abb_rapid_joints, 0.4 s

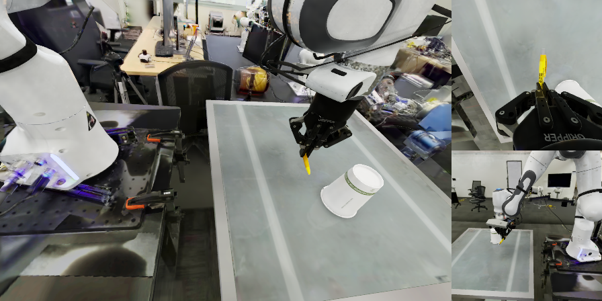R joints -9 16 5 -132 -5 149 101, 528 -43 93, 2 -2 -100, 97 -22 2, 9. Camera 272 -320 390, 15 68 -72, 99 -10 11
MoveAbsJ [-8.9,16.1,4.6,-132.4,-5.5,148.7,101.4], vmax, fine, tool0;
g_MoveTo 9.3;

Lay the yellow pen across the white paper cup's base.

MoveAbsJ [-13.5,17.6,3.2,-115.8,-1.8,132.9,91.3], vmax, fine, tool0;
g_MoveTo 0.0;
